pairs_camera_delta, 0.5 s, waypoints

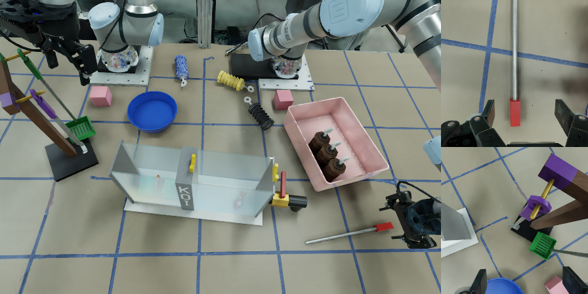R -358 -169 573, -27 63 73, -88 -47 7, 87. L 486 220 698, -14 41 90, -19 -90 38, 74. Camera 796, 7 -50 -87

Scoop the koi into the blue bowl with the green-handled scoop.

R: position x=-107 y=-76 z=+34 rotation rx=-24.0 ry=+5.8 rz=+31.2 | L: position x=+0 y=+0 z=+0 grip=+1
